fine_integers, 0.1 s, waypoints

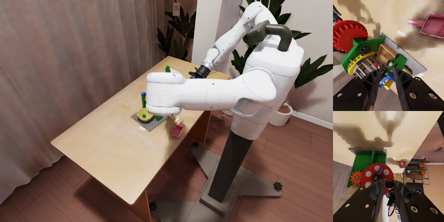R 366 -118 145, 14 85 -50, -99 16 0, 16. L 411 85 152, 49 -34 -80, -30 79 -53, 28. Camera -54 745 856, 41 -59 -69, -82 -57 0
36562,-11804,14477,-14305,16882,8229,1570,41138,8510,15160,-6051,25716,-6539,2826

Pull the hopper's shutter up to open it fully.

36731,-11973,14845,-14293,16921,8152,0,41230,8595,15147,-6061,25711,-6535,2916
